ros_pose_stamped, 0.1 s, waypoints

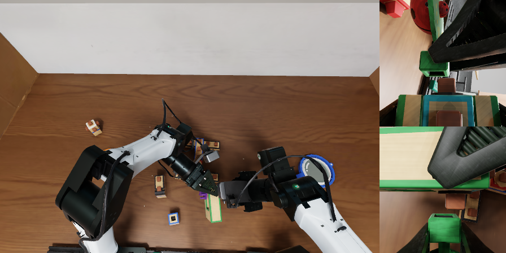R 192 -95 116, 11 61 -78, 97 12 23, 24. L 190 -45 128, -54 -77 -34, -31 -19 93, 64. Camera 54 4 754, 49 3 -87, 3 -100 -2
right_pose: {position: {x: 0.1917, y: -0.0948, z: 0.1164}, orientation: {x: -0.599, y: -0.730, z: -0.290, w: 0.160}}
right_gripper: {position: 0.0236}
left_pose: {position: {x: 0.1897, y: -0.0446, z: 0.1276}, orientation: {x: 0.760, y: -0.302, z: -0.136, w: 0.558}}
left_gripper: {position: 0.0636}

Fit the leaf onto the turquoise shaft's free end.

right_pose: {position: {x: 0.1938, y: -0.0938, z: 0.1256}, orientation: {x: -0.591, y: -0.731, z: -0.308, w: 0.148}}
right_gripper: {position: 0.0000}
left_pose: {position: {x: 0.1897, y: -0.0448, z: 0.1279}, orientation: {x: 0.761, y: -0.302, z: -0.133, w: 0.558}}
left_gripper: {position: 0.0233}
